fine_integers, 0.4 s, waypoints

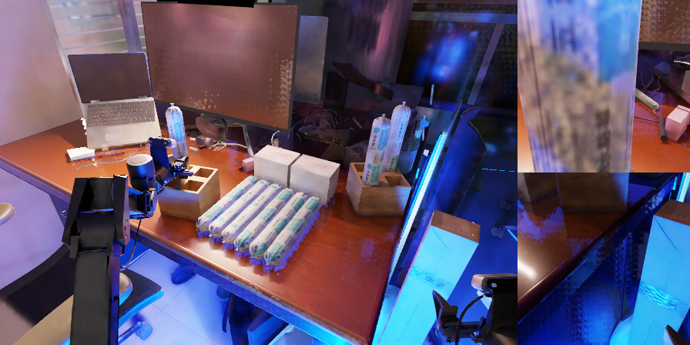R 240 -295 85, 97 4 -25, 4 -100 -1, 88. L 669 340 148, 96 -28 0, -28 -96 1, 42. Camera -127 79 588, 85 2 -53, 2 -100 -1
23981,-29496,8494,-24528,-452,-19089,8780,66882,34000,14818,20666,-2813,20647,4169

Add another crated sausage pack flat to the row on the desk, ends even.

23982,-29502,8495,-24528,-448,-19092,8780,66656,33892,25659,20156,-2940,21321,0
